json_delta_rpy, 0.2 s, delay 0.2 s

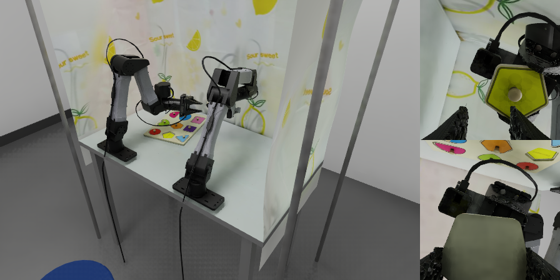R 382 -3 174, -25 87 -42, -93 -34 -16, 59. L 358 43 142, 46 -88 -4, 23 7 97, 34. Camera -633 -763 787, 67 51 -54, 60 -80 0

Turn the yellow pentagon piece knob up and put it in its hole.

{"right": {"grip": 0.20}, "left": {"position": {"x": 2.5, "y": -5.3, "z": 0.4}, "rotation": {"roll": 0.0, "pitch": 0.0, "yaw": -0.1}}}
